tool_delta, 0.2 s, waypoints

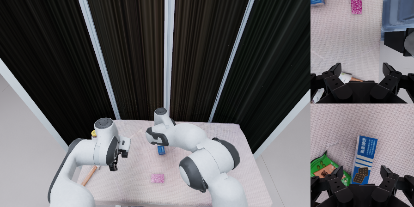R 26 1039 645, 1 100 4, -95 2 -30, 76. L -216 842 396, -2 100 -1, -5 -1 -100, 85. Camera 1151, -1 72 70, 100 2 0

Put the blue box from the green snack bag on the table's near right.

R484506503498504510499
